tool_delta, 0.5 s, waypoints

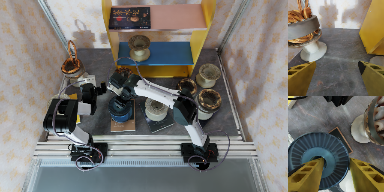R -128 817 428, -28 94 17, 52 0 86, 54. L -327 860 568, -14 38 91, 99 1 15, 93. Camera 949, -1 87 48, 100 1 0

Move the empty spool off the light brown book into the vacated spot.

R499501484500499500458 L500500500500500500500
